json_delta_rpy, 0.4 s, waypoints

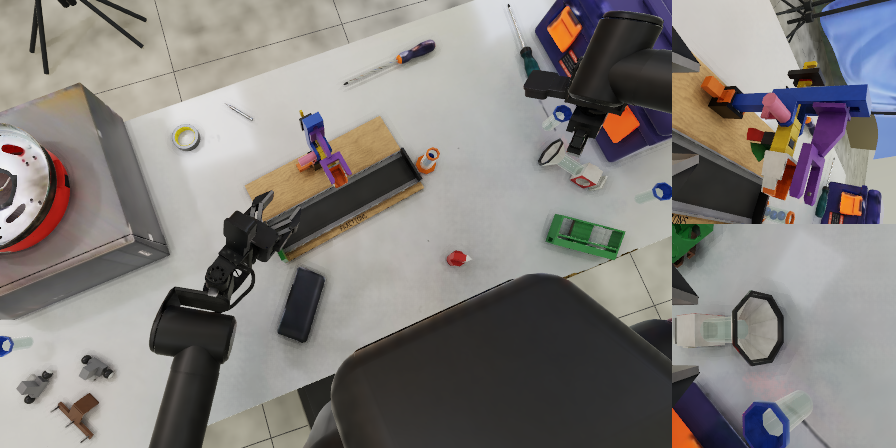R 277 -563 111, -31 -24 -92, 60 -80 0, 46. L 371 82 128, 56 -72 -41, -78 -62 1, 59. Camera 158 49 893, 18 -7 -98, -36 -93 0

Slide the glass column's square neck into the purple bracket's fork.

{"right": {"position": {"x": -5.7, "y": -0.2, "z": -2.6}, "rotation": {"roll": 0.0, "pitch": 0.6, "yaw": -0.1}, "grip": 0.44}, "left": {"position": {"x": 0.0, "y": 0.2, "z": 0.0}, "rotation": {"roll": 0.1, "pitch": 0.0, "yaw": 0.1}, "grip": 0.56}}
